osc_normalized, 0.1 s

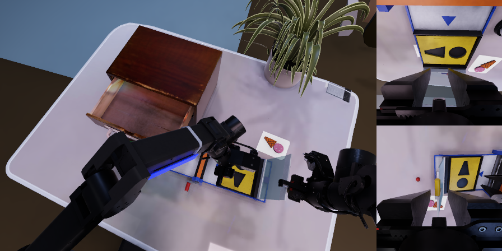R 358 -270 222, 9 15 -98, -1 99 15, 29. L 395 -108 121, -4 -49 -87, 100 0 -4, 32. Camera 225 -25 803, 36 14 -92, 32 -95 -2

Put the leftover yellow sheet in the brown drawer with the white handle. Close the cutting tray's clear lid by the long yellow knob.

[0.002, 0.001, 0.002, 0.000, 0.000, 0.000, 0.34, 0.014, -0.051, -0.062, -0.004, -0.003, 0.002, 0.30]
